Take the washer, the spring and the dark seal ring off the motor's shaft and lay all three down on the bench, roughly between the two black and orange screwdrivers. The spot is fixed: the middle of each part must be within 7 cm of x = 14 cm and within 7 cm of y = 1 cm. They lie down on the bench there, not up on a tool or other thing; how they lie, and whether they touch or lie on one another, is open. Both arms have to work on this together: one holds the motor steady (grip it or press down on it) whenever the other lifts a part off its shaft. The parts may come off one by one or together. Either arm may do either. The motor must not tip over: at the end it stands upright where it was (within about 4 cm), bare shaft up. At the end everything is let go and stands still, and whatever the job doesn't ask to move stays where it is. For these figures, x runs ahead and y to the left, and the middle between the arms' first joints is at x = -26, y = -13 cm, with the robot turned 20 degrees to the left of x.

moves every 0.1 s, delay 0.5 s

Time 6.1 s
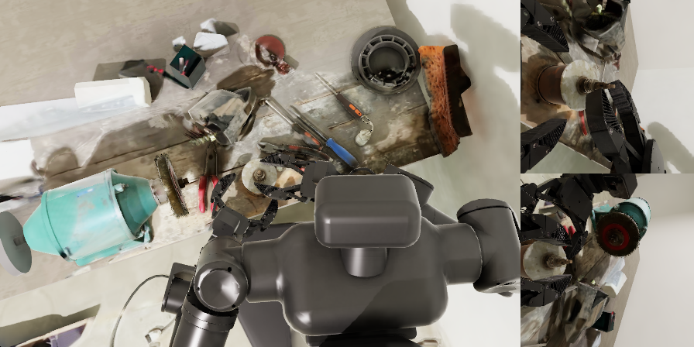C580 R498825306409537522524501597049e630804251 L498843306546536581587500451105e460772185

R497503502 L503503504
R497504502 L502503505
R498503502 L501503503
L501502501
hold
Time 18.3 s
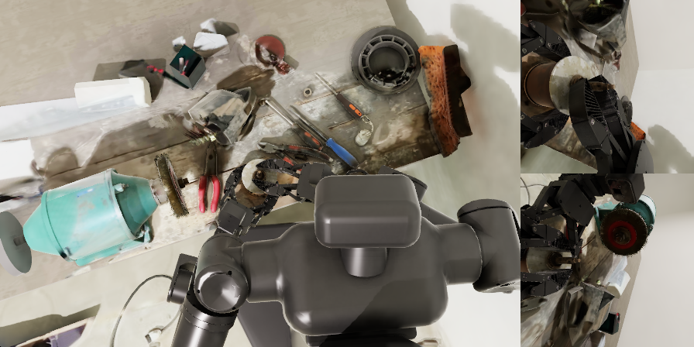C580 R497831307409536522524501597023e630804253 L500845310545536582588500452076e460776187

R501500499
R500496499
R500492499
R500487499
R500484500
R500482500
R499481500
R499478501
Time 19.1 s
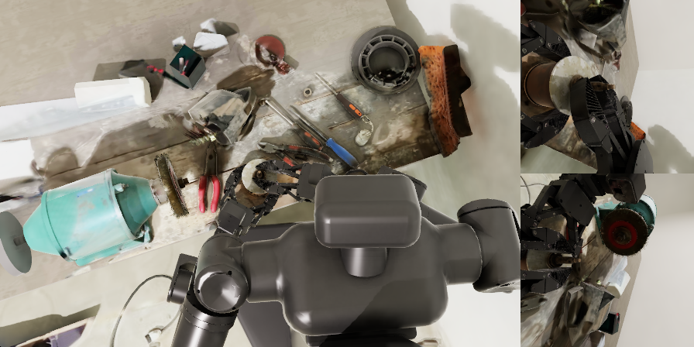C580 R497830306410537522524500597023e630804253 L500845310545536582588500452076e460776187

R499476501
R500473501
R500472501
R504474509
R508477517
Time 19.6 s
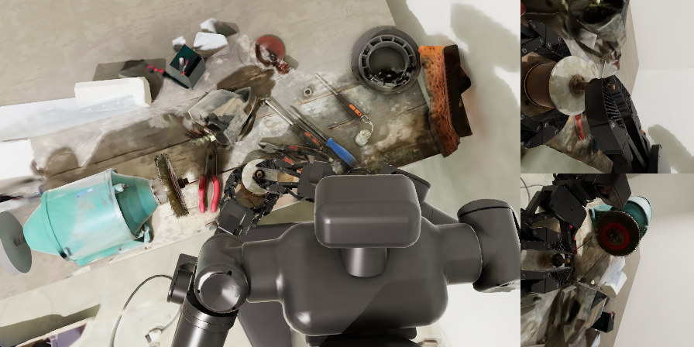C580 R497823306410537522524500597023e629804254 L500845310545536582587500452076e460776187

R514488528501505500490
R517495534501510500490
R511500521500507500490
R511504520499509500490
R515507527499514500490
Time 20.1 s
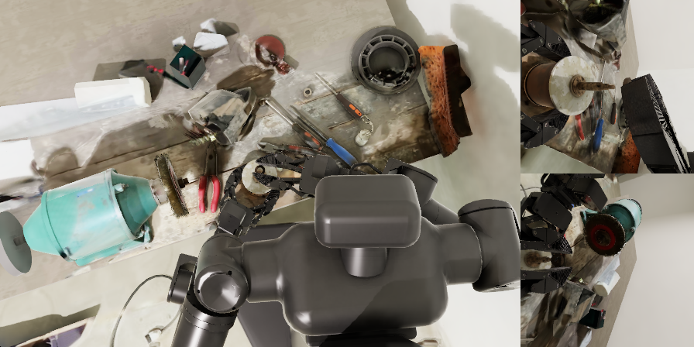C580 R498812309410537522524501597023e627805256 L500845310545536582587500452076e460776187

R513507521499511500490
R512508520499512500490
R515510526500517500490
R516513527499519500490
R515514526499518500490
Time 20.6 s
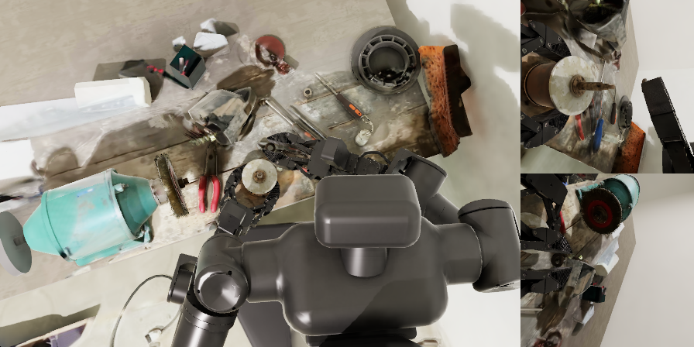C580 R505812323415537538541500591023e626806254 L500845310545536582587500452076e460776187

R515513527499518501490
R516514526499518501490
R517515527499519500490
R517515529499519500490
R516515529499517500490e483504503
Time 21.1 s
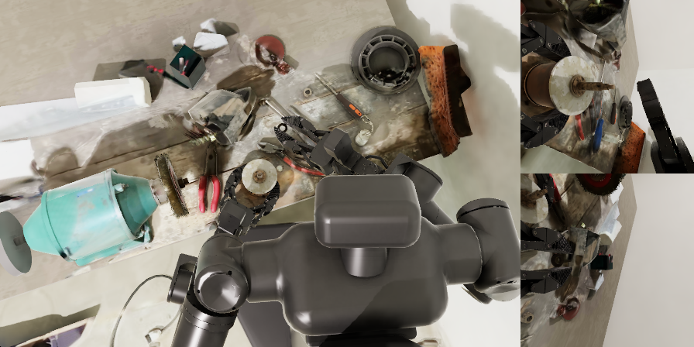C580 R512817336429537560565499576023e620807246 L500845310545536582587500452076e460776187

R517516530499515500490e489504509
R513511525500511500490
R513512524500507500490
R515516526500505500490e505502517
R513512520500504500490e511502519
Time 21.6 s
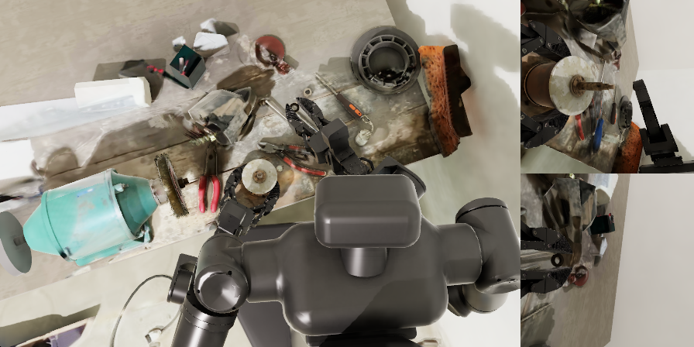C580 R520824350453538579586500551023e610809241 L500845310545536582587500452076e460776187

R510514515
R506518513
R506516509
R505514505e512499511
R503514504e514498512
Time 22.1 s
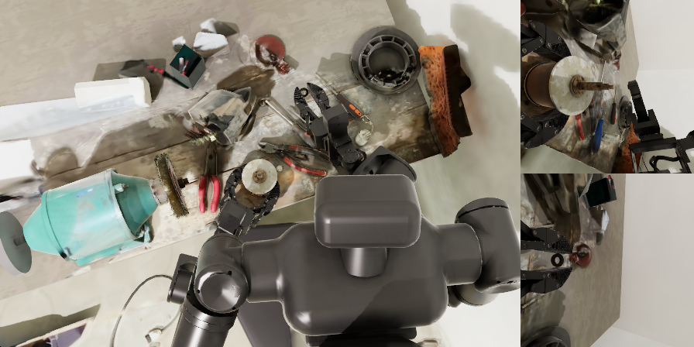C580 R527831362464539585592500539023e608810246 L500845310545536582587500452076e460776187

R502515503
R500511501
R500509500
R500509499e508499507
R500507499e509498508
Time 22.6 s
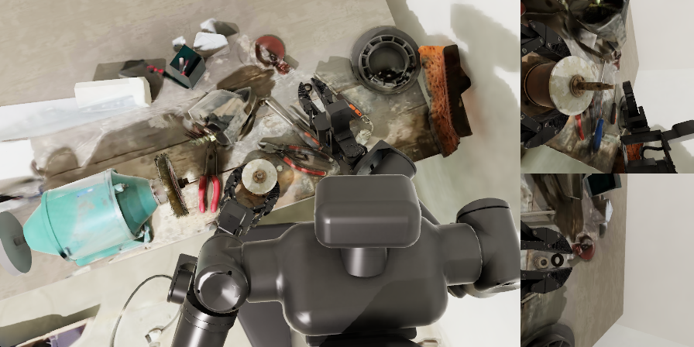C580 R529838366464538585592500539023e611810250 L500845310545536582587500452076e460776187

R500507500
R499506500
R500508500
R500505500
R500502500e505499505
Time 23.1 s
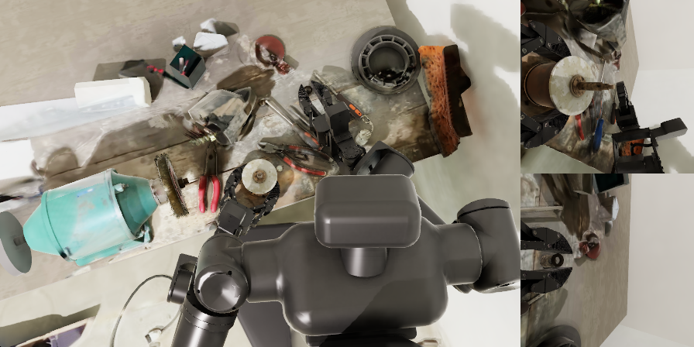C580 R529843366464538585592500539023e614810253 L500845310545536582587500452076e460776187

Re505499505
hold
hold
hold
hold
